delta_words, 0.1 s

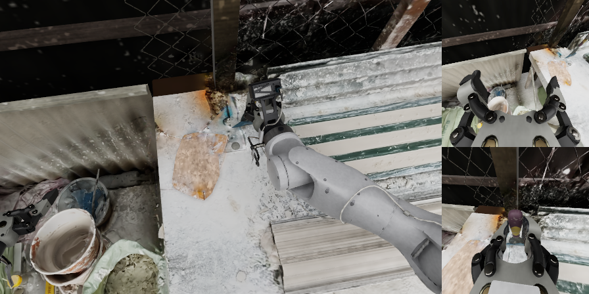R 89 673 457, -28 21 93, 96 1 29, 27. L -380 568 176, 9 27 96, 100 1 -10, 121. Camera 839, 0 91 41, 100 0 0

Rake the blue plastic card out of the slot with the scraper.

R right 17 down 2 near 28 cw 1 close 27
